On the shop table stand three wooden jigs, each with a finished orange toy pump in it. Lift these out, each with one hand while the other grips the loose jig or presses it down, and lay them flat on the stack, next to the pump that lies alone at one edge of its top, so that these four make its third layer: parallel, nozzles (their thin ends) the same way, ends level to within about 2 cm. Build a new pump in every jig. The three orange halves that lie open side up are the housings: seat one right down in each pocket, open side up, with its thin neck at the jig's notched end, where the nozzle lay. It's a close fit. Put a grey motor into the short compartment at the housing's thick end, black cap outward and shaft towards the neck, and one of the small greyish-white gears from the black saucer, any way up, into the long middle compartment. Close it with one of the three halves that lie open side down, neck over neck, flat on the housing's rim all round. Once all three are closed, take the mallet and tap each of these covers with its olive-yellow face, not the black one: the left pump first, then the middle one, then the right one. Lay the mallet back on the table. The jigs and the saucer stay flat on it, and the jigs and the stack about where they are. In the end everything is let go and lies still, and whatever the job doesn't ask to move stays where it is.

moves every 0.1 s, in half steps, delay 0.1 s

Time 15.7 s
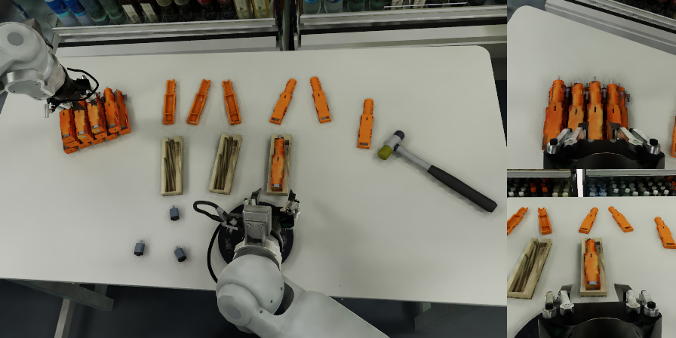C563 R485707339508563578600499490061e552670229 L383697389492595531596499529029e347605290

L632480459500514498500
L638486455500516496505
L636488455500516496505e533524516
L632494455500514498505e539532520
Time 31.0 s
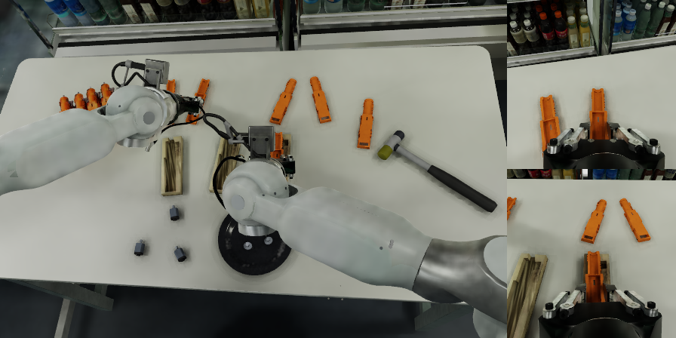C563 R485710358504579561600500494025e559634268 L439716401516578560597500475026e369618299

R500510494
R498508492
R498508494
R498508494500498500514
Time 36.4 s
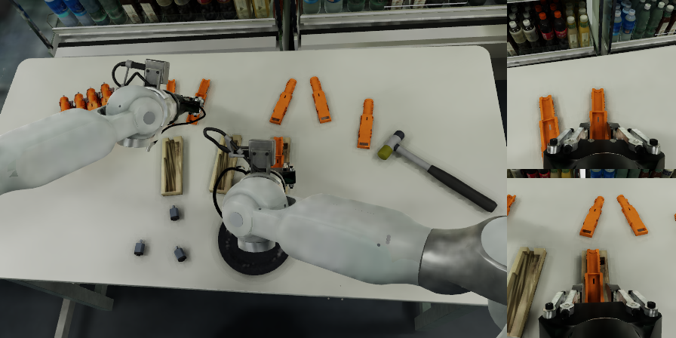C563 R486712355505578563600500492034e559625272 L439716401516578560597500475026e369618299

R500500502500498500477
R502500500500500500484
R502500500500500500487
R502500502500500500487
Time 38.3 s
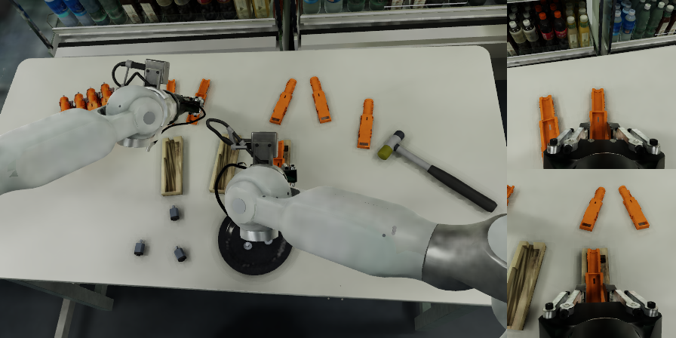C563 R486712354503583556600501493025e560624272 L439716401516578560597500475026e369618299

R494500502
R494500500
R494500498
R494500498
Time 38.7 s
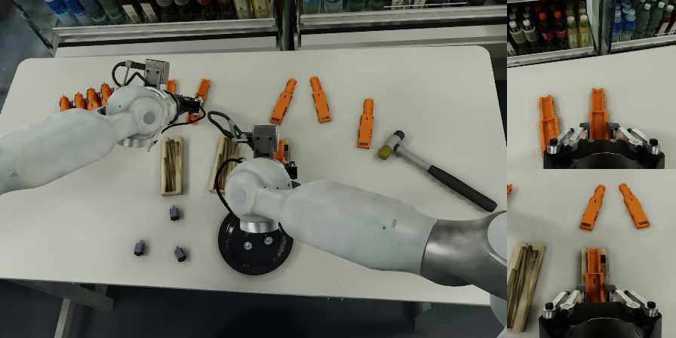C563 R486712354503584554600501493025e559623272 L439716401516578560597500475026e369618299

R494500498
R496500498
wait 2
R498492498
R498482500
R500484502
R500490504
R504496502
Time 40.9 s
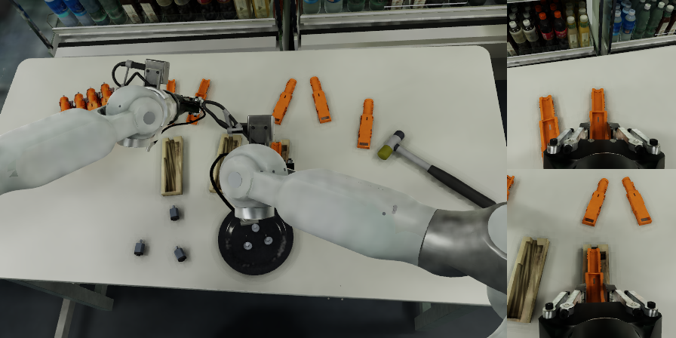C563 R485710352503589546600500494025e558621274 L439716401516578560597500475026e369618299

R496504504
R500508502
R500510500
R498510498
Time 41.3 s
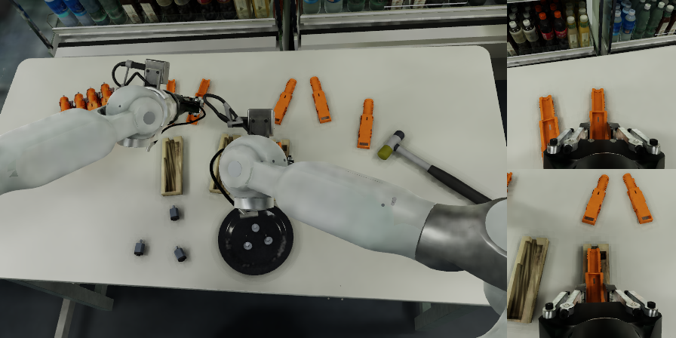C563 R485709352503590544600500494025e558621275 L439716401516578560597500475026e369618299

R498508496
R498506496
R498506498
R498506498
R498504498
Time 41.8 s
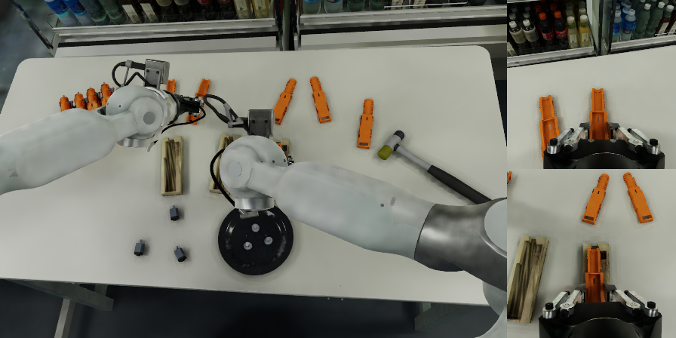C563 R485710352503590543600500494025e558621275 L439716401516578560597500475026e369618299

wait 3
R500502502
R502504504
R502502506
R502502506
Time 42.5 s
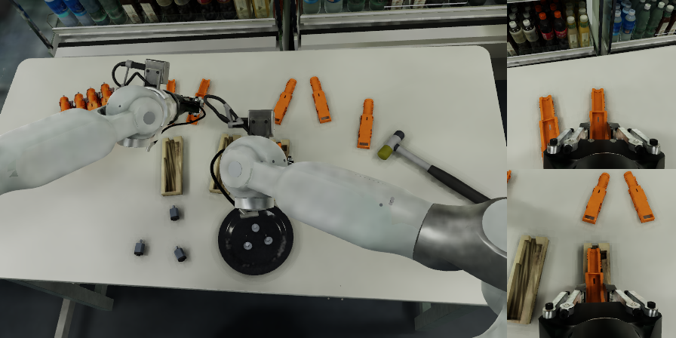C563 R484711353502590543600500494025e557621275 L439716401516578560597500475026e369618299

R500502504504502500490
R500504502508502500490
R500506496510500499490
R500506494510498499490
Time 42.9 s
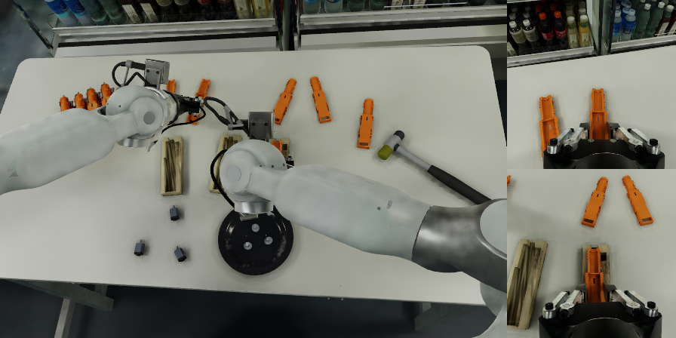C563 R485711354503588547600500493025e557622275 L439716401516578560597500475026e369618299

R500506494
R500502494
hold
hold
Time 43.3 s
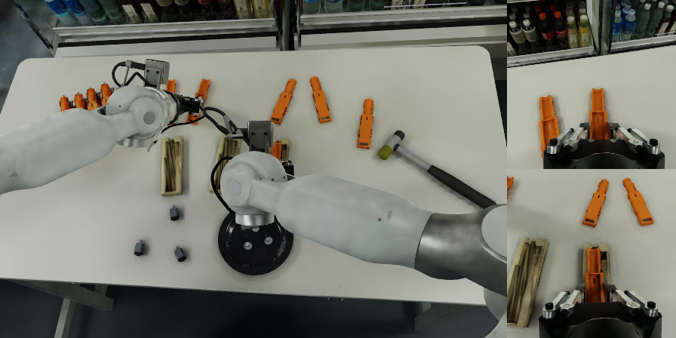C563 R484712353503587550600500494025e558623274 L439716401516578560597500475026e369618299

hold
hold
R500500500500500500514
hold
R500500500500500500496
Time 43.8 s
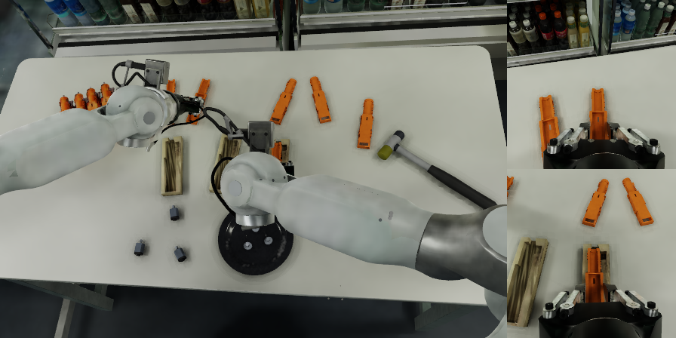C563 R485712353503587550600500494031e558623274 L439716401516578560597500475026e369618299

R500500500500500500492
R500500500500500500494
hold
hold
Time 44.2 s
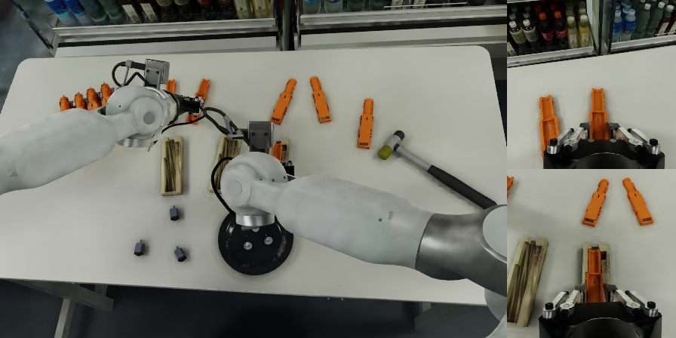C563 R485712353503587550600500494027e558623274 L439716401516578560597500475026e369618299

hold
R500486494
R499474490502500500500
R496464466510500499500
R493462444516500499500
R489476438512498499500
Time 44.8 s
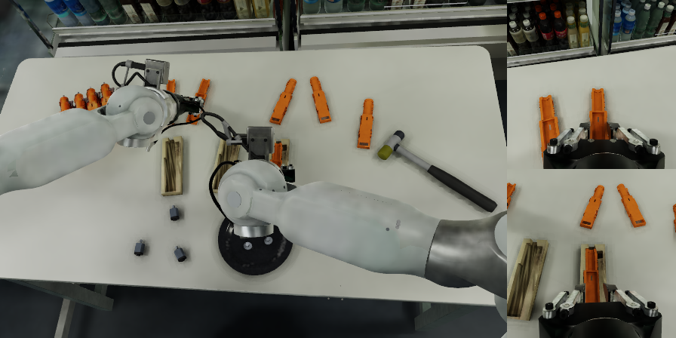C563 R485707349504584554600499493027e561622272 L439716401516578560597500475026e369618299

R489486448508498502500
R495492474
R497498490
hold
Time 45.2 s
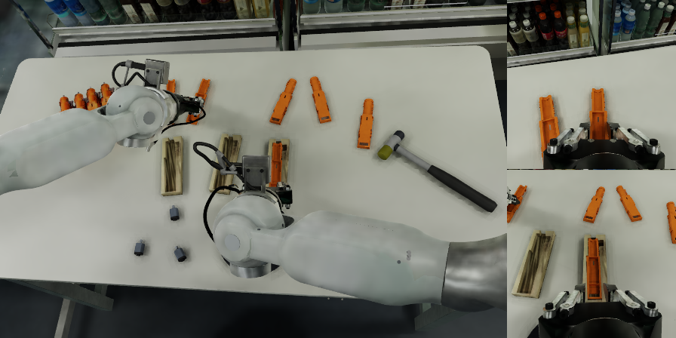C563 R484704341503581559600500494027e564622268 L439716401516578560597500475026e369617299

hold
R500498496500488498500 L502480498
R500498492498476496500 L502458498
R501496484498460494500 L512446461500498500490
R499492482498446492500 L524446423502496500490
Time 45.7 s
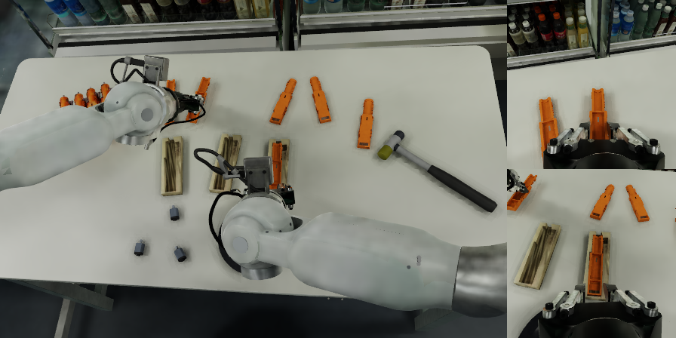C563 R483704339497582558600499507027e567620265 L439711399515579560597500475026e367615298

R505492474495440490500 L546458387500498498490
R503490476495438490500 L552466375
R505492476495440490494 L548484375500498498490e477530483
R505494478495440490494 L546498373500496498490e489546485
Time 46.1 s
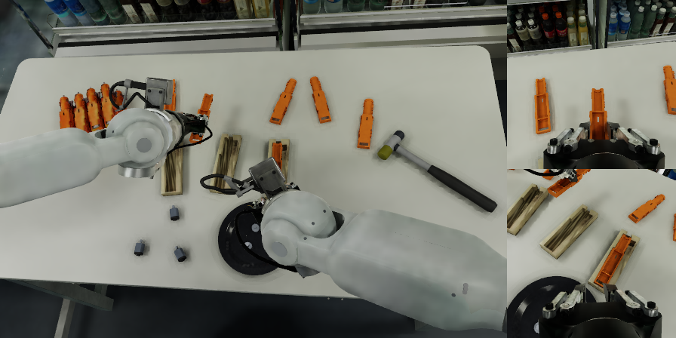C563 R481703333477584549586494551027e574611257 L446703379512578561598501479026e360614296

R509498480495440490494 L547522371496498498490
R511500481493440490500e500440504 L544528382498498498490
R511502481493440488500e491434520 L531524412
R511500485497438488500 L522524431e512532495
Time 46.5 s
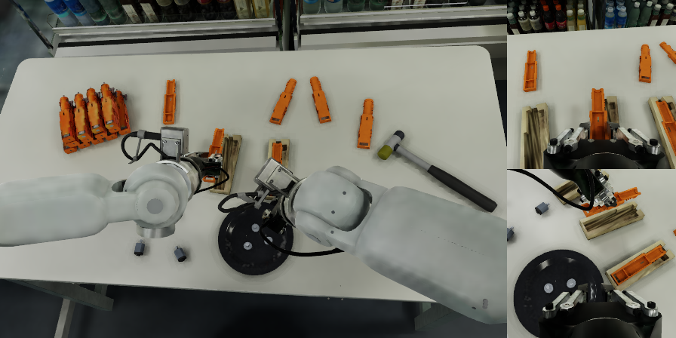C563 R481704326463588530552493585020e576603255 L454705356511578562598500483026e360621294

R507502482495438490500 L508512468e506520498
R509506482495438490500 L503506488
R507508484497438490500
R507510484495438488500
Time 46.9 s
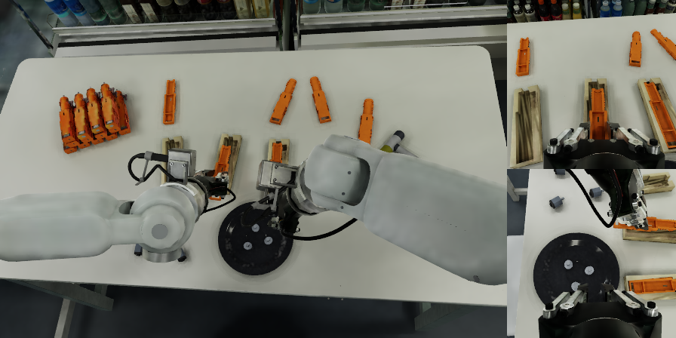C563 R481705320459591508506494600020e572594261 L456708349512578561598500482026e361624294

R505510484495440490500
R505508488497444490500
R505506490498458492500 Le506490506
R502502496498470494500 Le506488508
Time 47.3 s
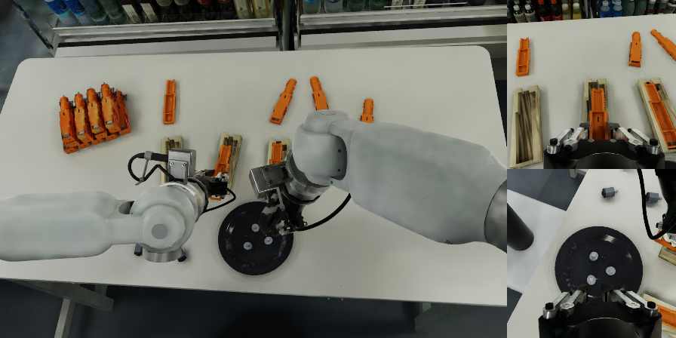C563 R482707315466593488463499593020e564590270 L456708350512578561598499482026e361624294

R504502502500486496500
R502500506
R502498504
R500498504
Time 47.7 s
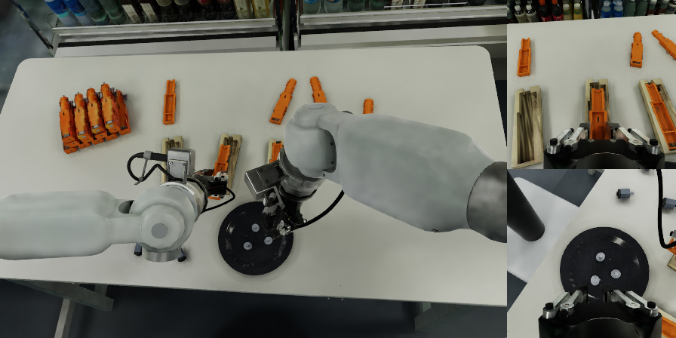C563 R482707314470594484454501589020e561589273 L455708350511578561598500482026e361623294

R500498504
hold
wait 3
R490518497 L501502518492498502490
R482536491 L500506534486496503490
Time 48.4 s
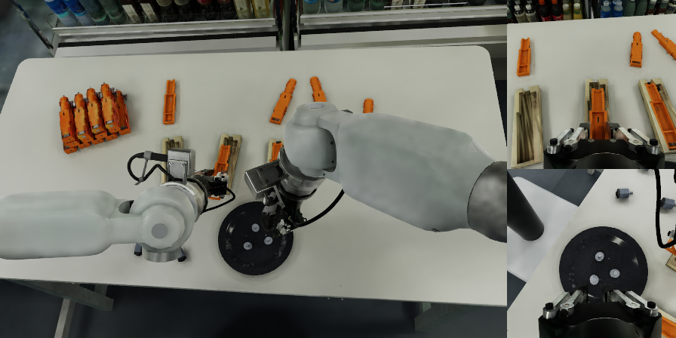C563 R482707315470594485455500589020e561589274 L455708350511579560598500482026e362622295

R485544485 L498502544490496501490
R493540488 L496508536492498500490
R500522496 L497510520
R500508496 L499508510
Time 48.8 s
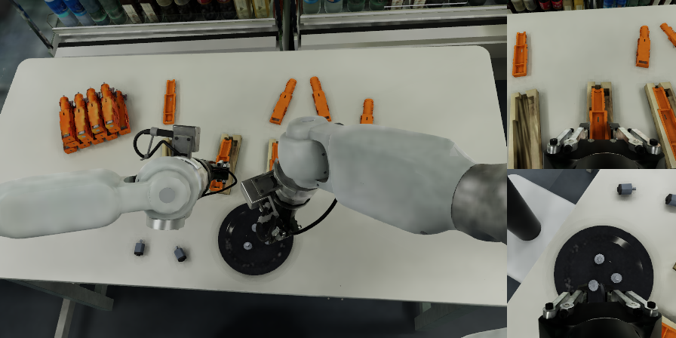C563 R479714314470594485455500589020e559592276 L455710356510584554599499483026e364621296

R498502498498500502479 L500510500
R498502498498500502479 L500512498
R500502496500500500489 L500510500
R498502496 L500504502
